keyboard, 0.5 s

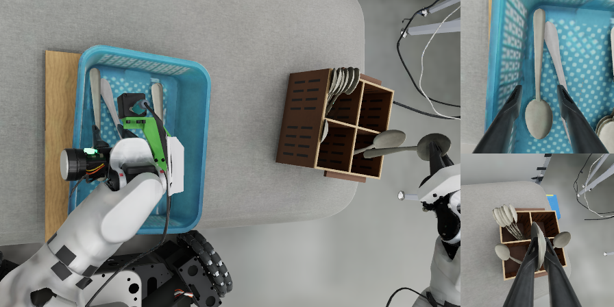R 557 391 -22, 41 60 69, 91 -26 -32, 6. L 141 638 8, -6 88 47, 100 5 3, 35. Camera 716, 48 88 -5, 88 -48 0

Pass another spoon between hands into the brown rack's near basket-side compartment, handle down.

R> a8 f34 w3 k3 q4 l3 x6 L> a6 f33 s3 k3 q2 l3 x19
